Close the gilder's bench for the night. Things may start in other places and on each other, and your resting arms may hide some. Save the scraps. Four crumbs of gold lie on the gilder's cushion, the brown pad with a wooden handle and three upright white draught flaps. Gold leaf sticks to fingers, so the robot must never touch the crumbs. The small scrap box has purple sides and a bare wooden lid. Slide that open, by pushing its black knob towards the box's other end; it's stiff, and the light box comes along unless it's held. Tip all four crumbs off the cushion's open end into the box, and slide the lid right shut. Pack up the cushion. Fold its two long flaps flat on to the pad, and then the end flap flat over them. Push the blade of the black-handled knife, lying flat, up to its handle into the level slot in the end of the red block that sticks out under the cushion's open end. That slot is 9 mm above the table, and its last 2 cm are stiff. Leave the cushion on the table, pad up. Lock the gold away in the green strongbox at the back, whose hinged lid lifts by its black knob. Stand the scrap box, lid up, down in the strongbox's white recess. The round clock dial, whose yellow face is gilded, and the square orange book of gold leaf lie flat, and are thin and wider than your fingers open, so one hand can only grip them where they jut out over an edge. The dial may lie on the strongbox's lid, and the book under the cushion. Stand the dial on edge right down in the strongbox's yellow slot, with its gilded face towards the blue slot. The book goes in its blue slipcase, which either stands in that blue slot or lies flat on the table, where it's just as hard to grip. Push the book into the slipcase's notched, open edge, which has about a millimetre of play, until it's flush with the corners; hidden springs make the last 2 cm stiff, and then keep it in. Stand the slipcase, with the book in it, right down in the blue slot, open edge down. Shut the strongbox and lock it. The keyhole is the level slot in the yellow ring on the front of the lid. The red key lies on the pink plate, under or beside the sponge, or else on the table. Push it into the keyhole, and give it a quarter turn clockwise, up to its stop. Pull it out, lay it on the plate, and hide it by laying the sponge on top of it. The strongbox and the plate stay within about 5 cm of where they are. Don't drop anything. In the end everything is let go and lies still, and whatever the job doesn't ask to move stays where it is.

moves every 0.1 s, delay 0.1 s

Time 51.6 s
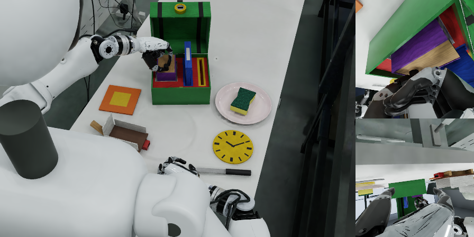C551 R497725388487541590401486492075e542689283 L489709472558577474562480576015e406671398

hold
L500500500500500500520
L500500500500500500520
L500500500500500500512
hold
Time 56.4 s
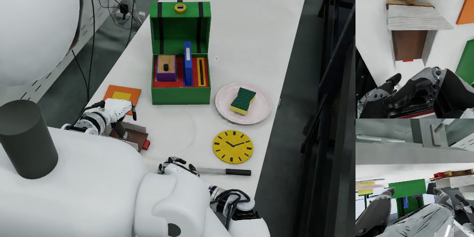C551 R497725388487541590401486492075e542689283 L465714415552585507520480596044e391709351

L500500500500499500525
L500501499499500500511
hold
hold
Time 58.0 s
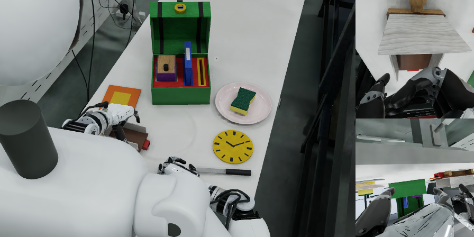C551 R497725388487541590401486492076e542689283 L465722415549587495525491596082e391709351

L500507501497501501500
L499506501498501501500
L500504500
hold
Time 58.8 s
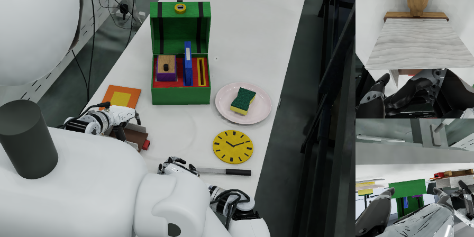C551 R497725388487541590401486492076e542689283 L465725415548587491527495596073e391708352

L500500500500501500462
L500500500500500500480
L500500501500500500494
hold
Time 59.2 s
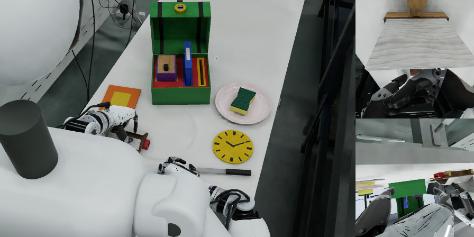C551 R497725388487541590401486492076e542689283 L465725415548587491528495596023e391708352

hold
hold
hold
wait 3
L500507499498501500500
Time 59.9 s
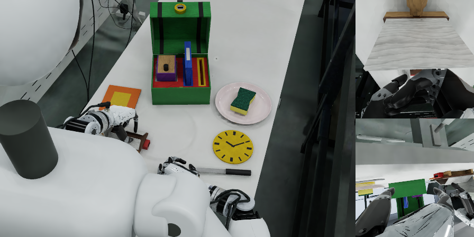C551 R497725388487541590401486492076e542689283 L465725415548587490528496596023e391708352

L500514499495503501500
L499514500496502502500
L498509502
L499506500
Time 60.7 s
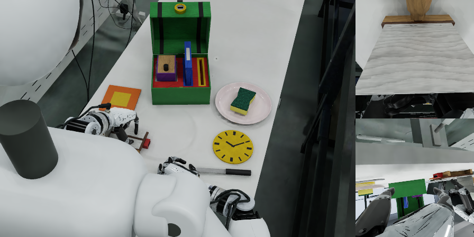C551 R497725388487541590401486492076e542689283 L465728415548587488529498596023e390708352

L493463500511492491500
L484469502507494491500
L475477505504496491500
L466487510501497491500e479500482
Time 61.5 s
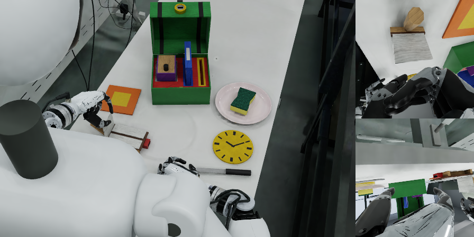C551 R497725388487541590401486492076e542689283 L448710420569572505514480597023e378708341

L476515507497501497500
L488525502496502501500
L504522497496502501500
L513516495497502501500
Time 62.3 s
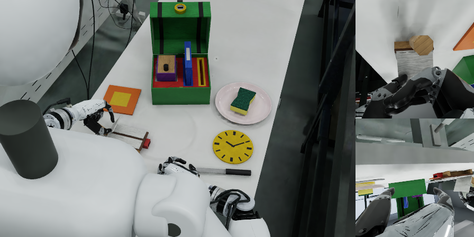C551 R497725388487541590401486492076e542689283 L448720420570571495519488597023e375708339

L513511495497502501500
L514511494497503500500
L509507497
L506507498499501501500
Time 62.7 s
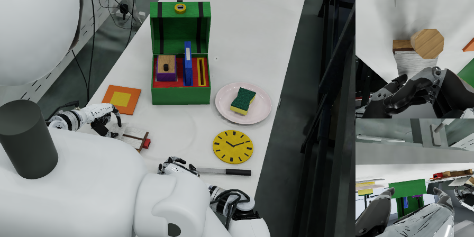C551 R497725388487541590401486492076e542689283 L454724418570571490522491597023e378709340

L505508498
L504508498499501500500
L503507498
L502507498
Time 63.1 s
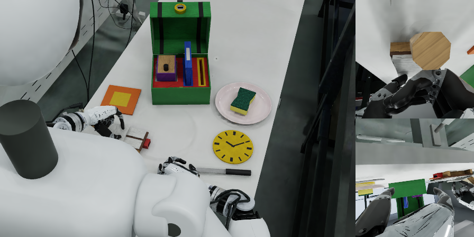C551 R497725388487541590401486492076e542689283 L455726418569571489523492597023e379709340

L501508498499501500500
L501509497
L500507498
L499506498
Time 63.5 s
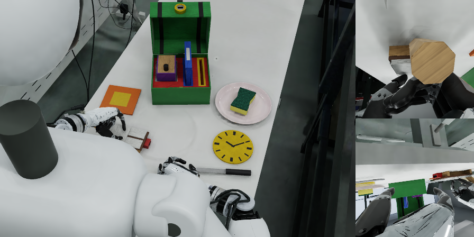C551 R497725388487541590401486492076e542689283 L456728418570571489524492597023e379709340

L499506497
L499506497
L499506497
L499506497
L499506497
L499506497
L499506497
R501499502500501501500e500500500 L499506497
R506496506500504502500e500500500 L499506497
R512492512500507503500e500501501 L499506497
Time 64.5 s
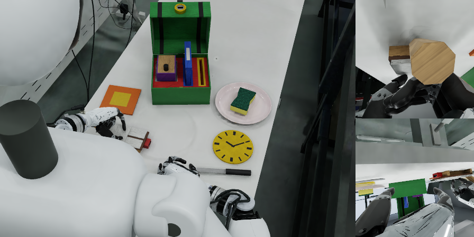C551 R497725389488541590401485494076e542689283 L456728418570571489524491597023e379709340

R519488517500511505500e500501501 L499506497
R524485521500514508500e500501501 L499506497
R530484524500517509500e500501502 L499506497
R537483525499520510500e500501502 L499506497
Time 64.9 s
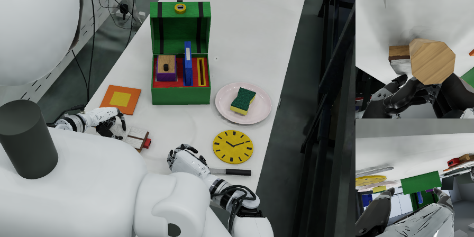C551 R506720396500542591404476511076e542689283 L456728418570571489524491597023e379709340

R542483524498521512500e500501502 L499506497
R545485521497522513500e500502503 L499506497
R549488519496523515500e499502503 L499506497
R549491514495523517500e499502503 L499506497
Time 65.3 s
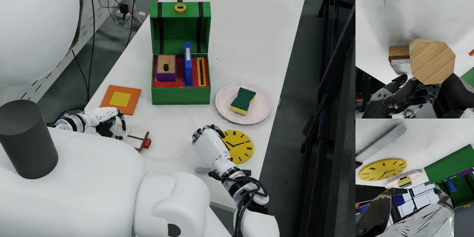C551 R525714406521548585419460543076e543690284 L456728418570571489524491597023e379709340

R550496510493523517500e500502503 L499506497
R547501505491522519500e500501503 L499506497
R542504500491521520500e500501503 L499506497
R536508496490520521500e500501503 L499506497
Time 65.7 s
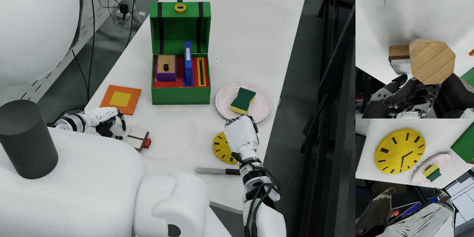C551 R546713409533565569452449571076e543690285 L456728418570571489524491597023e379709340

R530511492489518522500e500502503 L499506497
R522512490488515522500e500502503 L499506497
R512514488487512522500e500502503 L499506497
R504513487488509522500e500502503 L499506497
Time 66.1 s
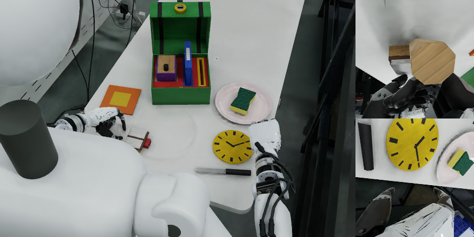C551 R558719405522586547489455588076e543690285 L456728418570571489524491597023e379709340

R497511486488507522500e499502502 L499506497
R492509485488505521500e500501502 L499506497
R486505485490503520500e500501502 L499506497
R483503486491501519500e499501501 L499506497
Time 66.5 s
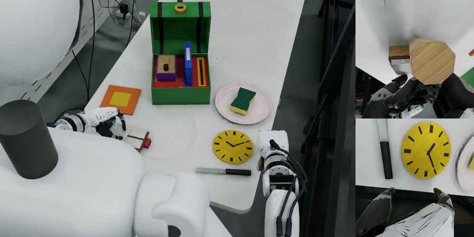C551 R557724398496596529510472595076e543691287 L456728418570571489524491597023e379709340

R481501486491499517500e499501502 L499506497
R482498487492498515500e500501502 L499506497
R482496489494498513500e499501502 L499506497
R484496491495498511500e499501501 L499506497
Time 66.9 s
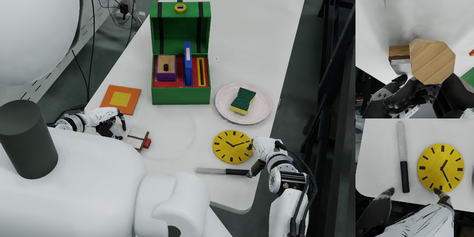C551 R549724392472595515514488598076e543691287 L456728418570571489524491597023e379709340

R487495492496498509500e499501501 L499506497
R491495495498498506500e499501501 L499506497
R494497498499499503500e499501500 L499506497
R498499499e500500500 L499506497
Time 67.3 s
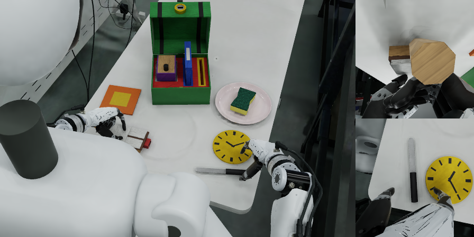C551 R544723388461592510512495599076e543691287 L456728418570571489524491597023e379709340

L499506497
L499506497
L499506497
L499506497
L499506497
L499506497
L499506497
L499506497
R500500500500500500462 L499506497
R500500500500500500462 L499506497
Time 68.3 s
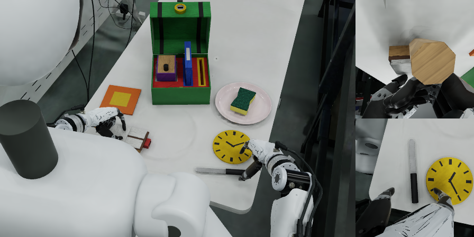C551 R544723388460591509512495599068e543691287 L456728418570571489524491597023e379709340

R500500500500500500486 L499506497
L499506497
L499506497
L499506497
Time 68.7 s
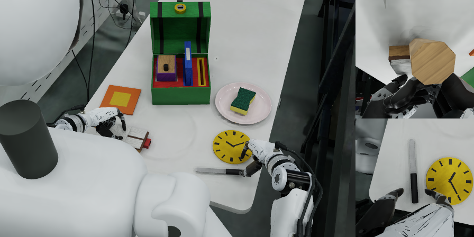C551 R544723388460591509512495599041e543691287 L456728418570571489524491597023e379709340

L499506497
R500508501 L499506497
R500515502 L499506497
R499513500 L499506497
R500510501 L499506497
R500512501 L499506497
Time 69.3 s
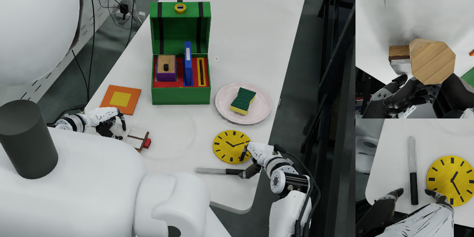C551 R544727389460591509512495599041e542692287 L456728418570571489524491597023e379709340

R500512501 L499506497
R500509501 L499506497
R500507501 L499506497
R499507501 L499506497
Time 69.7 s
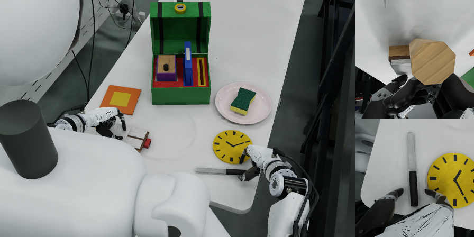C551 R544730389460591509512495599041e541693288 L456728418570571489524491597023e379709340

R499507500 L499506497
R499508500 L499506497
R500508500 L499506497
R500505500 L499506497
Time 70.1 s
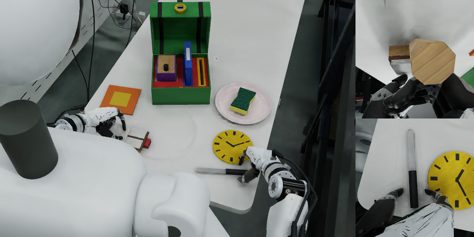C551 R544733389460591510512495599041e540693288 L456728418570571489524491597023e379709340

R500502500 L499506497
L499506497
L499506497
L499506497
L499506497
L499506497
L499506497
L499506497
R499501500501500500461 L499506497
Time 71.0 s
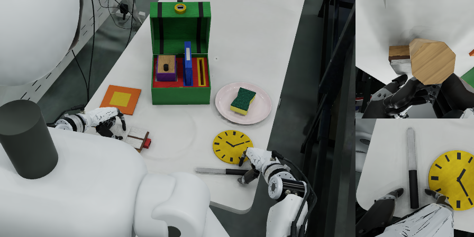C551 R544733389460591509512495599041e540693288 L456728418570571489524491597023e379709340

R499500500501500500461 L499506497
R500501499500500501492 L499506497
R500500499500500500491 L499506497
R501500500500500500491 L499506497
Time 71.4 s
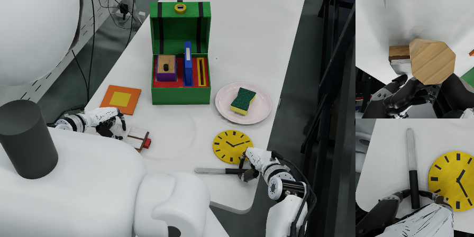C551 R544734389460591510512494599015e540694288 L456728418570571489524491597023e379709340

R500493499 L499506497
R498486499 L499506497
R486488507501503500491 L498506497
R475495514500506500491 L499506497
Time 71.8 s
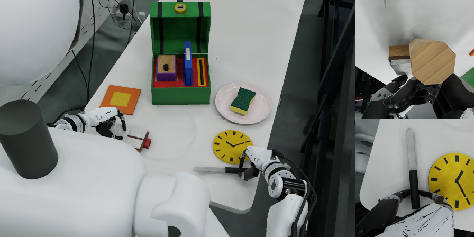C551 R543731389460591510513495599015e540693288 L456728418570571489524491597023e379709340

R467498518501507501491 L499506497
R468496521502507501491 L499506497
R466497520502507501491 L499506497
R467496521502507501491 L499506497
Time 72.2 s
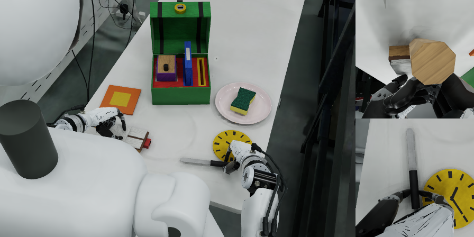C551 R531732395463592512524497597015e532699291 L456728418570571489524491597023e379709340

R468496519502506502491 L499506497
R473496516502505501491 L498506497
R482497511502503501491 L498506497
R485498508 L499506497
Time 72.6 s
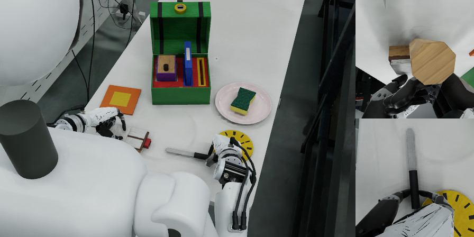C551 R521732400464592516531496595015e524704296 L456728418570571489524491597023e379709340

R486500507 L499506497
R486500507 L499506497
R492498505 L499506497
R494499504 L499506497
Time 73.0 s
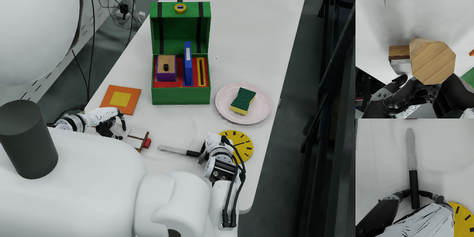C551 R515732402463591517532496595015e521706297 L456728418570571489524491597023e379709340

R494500503 L499506497
R493500504 L498506497
R493500504 L498506497
R493500504 L499506497
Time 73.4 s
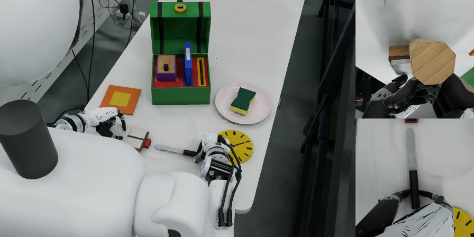C551 R513733403463591517532495595015e519706298 L456728418570571489524491597023e379709340

R493500503 L499506497
R496500503 L499506497
R498499502 L499506497
R499499502 L498506497
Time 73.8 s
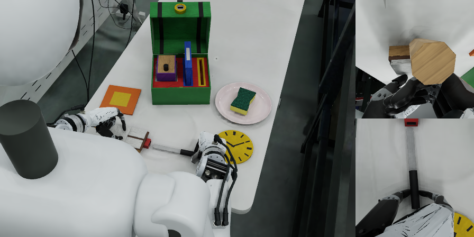C551 R511733404463591517532495595015e518707299 L456728418570571489524491597023e379709340

R499499501 L498506497
R499498501 L499506498
R500499501 L499506497
L498506497
L499506497
L499506497
L498506498
R498500501500502501491 L499506497
R496500501500503502491 L499506497
R495500501 L498506497
R495500501 L499506497
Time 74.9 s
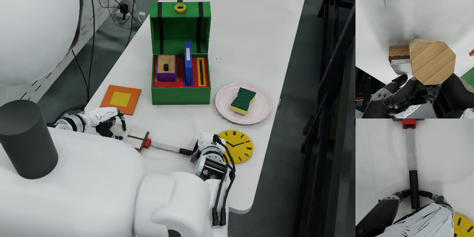C551 R510733404462591518534496594015e517707299 L456728418570571489524491597023e379709340

R496500501 L499506497
R496499501 L498506497
R496499501 L498506498
R495499501 L499506497
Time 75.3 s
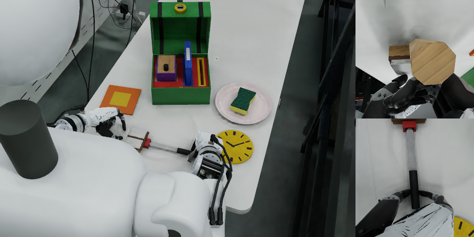C551 R508733405462591518535496594015e515707299 L456728418570571489524491597023e379709340

R495500502 L499506497
R495500502 L499506497
R497500501 L499506497
L498506497
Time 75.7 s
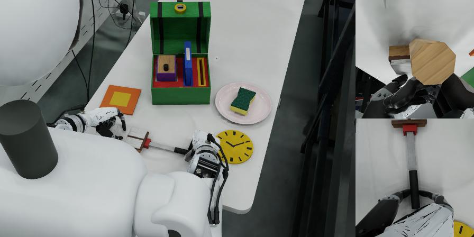C551 R506733405462591518535496594015e514708300 L456728418570571489524491597023e379709340

L498506497
L499506497
L499506497
L498506497
L498506497
L499506497
R492500502 L499506497
R484500505 L498506497
R480499506 L498506497
R481499506 L499506497
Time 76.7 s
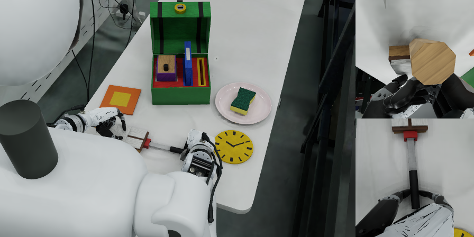C551 R502733406462591518535495594015e512708301 L456728418570571489524491597023e379709340

R481499506 L499506497
R480500506e498501507 L499506497
R483500506e502500506 L498506497
R489500505 L498506497
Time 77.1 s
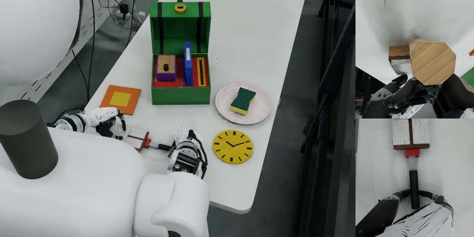C551 R494733408461590518535496594015e509709304 L456728418570571489524491597023e379709340

R491500504 L499506497
R491500503 L499506497
R492500503e506500504 L499506497
R492500502e509499504 L499506497
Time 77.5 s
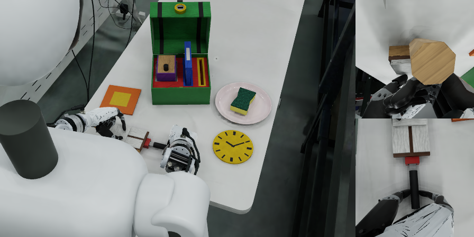C551 R490733410462591518535495594015e508709306 L456728418570571489524491597023e379709340

R497499502 L499506497
R496500502 L499506497
R494500502 L499506497
R493500502 L499506497
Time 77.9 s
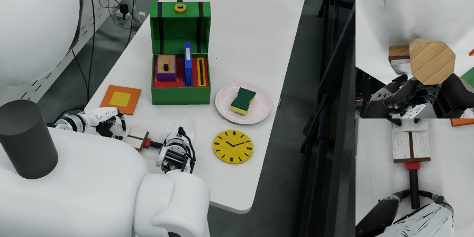C551 R487733411462591519535495594015e510709308 L456728418570571489524491597023e379709340

R496500501e506499502 L499506497
R497500500e507499501 L499506497
R498500500 L499506496
R497500500 L499506496
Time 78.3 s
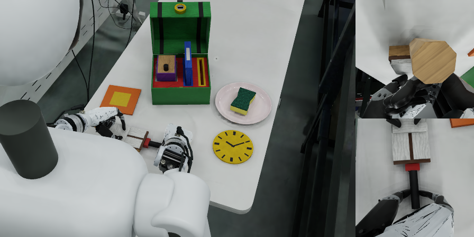C551 R487733411462591519536495593015e510709309 L456728419570571489524491597023e379709340

R497500500 L500506496
R498500500 L500506496
R498500500 L499506496
R497500500 L499506496
R497500500501499501536 L500506496
R498500500501499501536 L500506496
R499500499500500501521 L500506496
R501501499500501500506 L500506496
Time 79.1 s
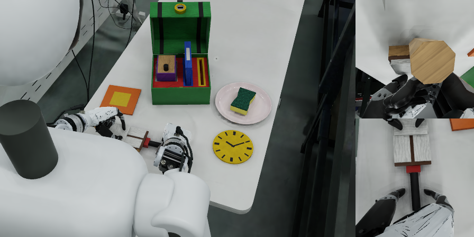C551 R486733411461590519534495594036e510709308 L456728419570571489524491597023e379709340

L500506496
L500506496
L500506496
R510485500 L501490500498500502500
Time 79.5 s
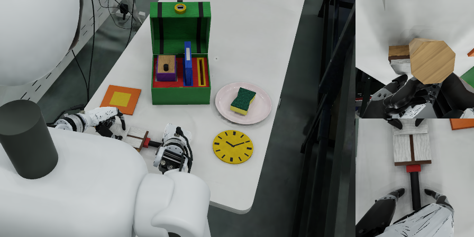C551 R486733411461590519535495594039e511709309 L456728419570571489524491597023e380709341

R520471500499500499500 L502475505497500503500
R532476506 L507478521500500503500
R536489509500500497500 L511492532501499503500
R532497507498500497500 L510500529500499503500
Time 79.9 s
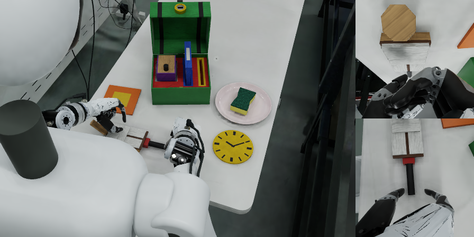C551 R494726412461591518535496594039e516708311 L457722424567574488523495597023e383708349

R533498508498500497500 L510500529500499504500
R536498508499500497500 L510502532500499505500
R535499508499500497500 L511502531500499504500
R535499508498500497500 L510501531500499504500
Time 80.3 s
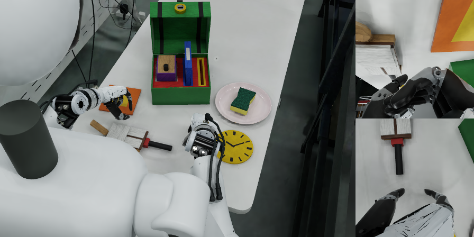C551 R507725414464592515535498594039e524706314 L461723436562577488522497598023e389705361

R537498508498500497500 L511502533500499505500
R535498508499500497500 L510501532500499504500
R526502506 L509502526500499503500
R518505504499500499500 L508504521500499503500e507487520
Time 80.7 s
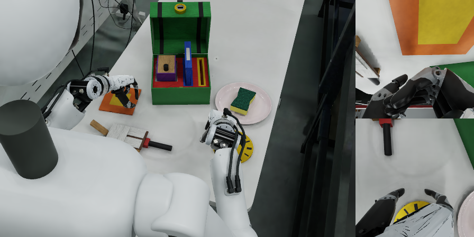C551 R520725417467593513534499594039e531703317 L464725449558581489520499598023e396701371

R513507502 L507504517e504488518
R512505503 L503503514500499503500
R508503502 L501503508
R504503501 L502504503
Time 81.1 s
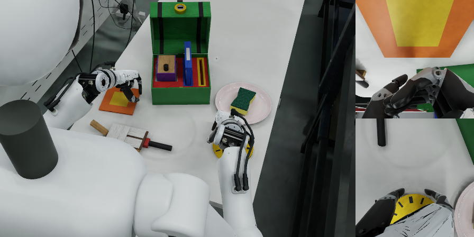C551 R524728418467594512534500594039e533702317 L466726456556582489519500598023e398697377

R502504501 L501508500
R501505500 L501508499
R500506499 L501509499e495499502
R500506500 L501508499e494498503
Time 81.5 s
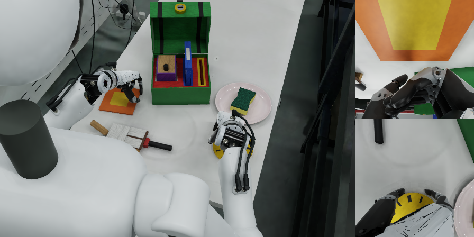C551 R525729418467594513534499594039e533702317 L466728457555583490518500598023e399697377

R500506500 L498507501
R499505500 L498506500
R499504499 L499504499
R500502499 L499503499
